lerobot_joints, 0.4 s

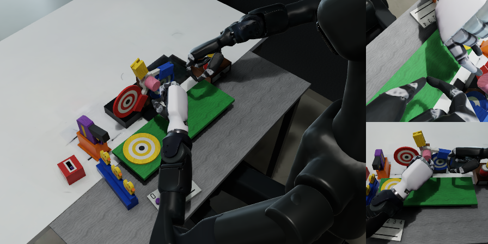R joints -82 -48 89 11 37 -9 8, 480 -44 191, -25 55 -80, 75 63 20, 0, tips 12 106 164, 14 128 181, -2 93 119, -22 96 123, -41 100 123. L joints -38 28 -41 -5 114 2 2, 538 52 170, 88 -8 -46, 13 -90 42, 49, tips 30 97 167, 32 168 174, 30 105 106, 50 108 102, 68 113 99. Camera -67 579 1036, 43 -45 -78, -72 -70 0
{"right_j1.pos": -82.0, "right_j2.pos": -47.8, "right_j3.pos": 89.1, "right_j4.pos": 10.8, "right_j5.pos": 37.2, "right_j6.pos": -8.8, "right_j7.pos": 8.1, "right_grip.pos": 0, "right_thumb_x.pos": 11.8, "right_thumb_y.pos": 105.8, "right_thumb_z.pos": 164.2, "right_index_x.pos": 13.6, "right_index_y.pos": 128.1, "right_index_z.pos": 181.0, "right_middle_x.pos": -2.2, "right_middle_y.pos": 92.7, "right_middle_z.pos": 118.5, "right_ring_x.pos": -21.6, "right_ring_y.pos": 96.4, "right_ring_z.pos": 123.4, "right_little_x.pos": -40.7, "right_little_y.pos": 99.8, "right_little_z.pos": 122.6, "left_j1.pos": -38.4, "left_j2.pos": 27.8, "left_j3.pos": -40.9, "left_j4.pos": -5.1, "left_j5.pos": 114.3, "left_j6.pos": 2.3, "left_j7.pos": 2.2, "left_grip.pos": 52, "left_thumb_x.pos": 29.7, "left_thumb_y.pos": 97.5, "left_thumb_z.pos": 166.5, "left_index_x.pos": 32.3, "left_index_y.pos": 167.9, "left_index_z.pos": 174.1, "left_middle_x.pos": 30.4, "left_middle_y.pos": 105.4, "left_middle_z.pos": 105.7, "left_ring_x.pos": 50.5, "left_ring_y.pos": 107.9, "left_ring_z.pos": 102.3, "left_little_x.pos": 67.5, "left_little_y.pos": 113.4, "left_little_z.pos": 99.3}

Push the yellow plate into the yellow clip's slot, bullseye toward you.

{"right_j1.pos": -83.2, "right_j2.pos": -44.7, "right_j3.pos": 89.0, "right_j4.pos": 7.7, "right_j5.pos": 29.6, "right_j6.pos": -7.3, "right_j7.pos": 6.1, "right_grip.pos": 0, "right_thumb_x.pos": 11.8, "right_thumb_y.pos": 105.8, "right_thumb_z.pos": 164.2, "right_index_x.pos": 13.6, "right_index_y.pos": 128.0, "right_index_z.pos": 180.9, "right_middle_x.pos": -2.2, "right_middle_y.pos": 92.7, "right_middle_z.pos": 118.5, "right_ring_x.pos": -21.6, "right_ring_y.pos": 96.4, "right_ring_z.pos": 123.4, "right_little_x.pos": -40.7, "right_little_y.pos": 99.8, "right_little_z.pos": 122.6, "left_j1.pos": -33.9, "left_j2.pos": 35.5, "left_j3.pos": -38.3, "left_j4.pos": -10.9, "left_j5.pos": 110.6, "left_j6.pos": 2.0, "left_j7.pos": 3.6, "left_grip.pos": 58, "left_thumb_x.pos": 29.7, "left_thumb_y.pos": 97.5, "left_thumb_z.pos": 166.5, "left_index_x.pos": 32.3, "left_index_y.pos": 167.9, "left_index_z.pos": 174.1, "left_middle_x.pos": 30.4, "left_middle_y.pos": 105.4, "left_middle_z.pos": 105.7, "left_ring_x.pos": 50.5, "left_ring_y.pos": 107.9, "left_ring_z.pos": 102.3, "left_little_x.pos": 67.5, "left_little_y.pos": 113.4, "left_little_z.pos": 99.3}
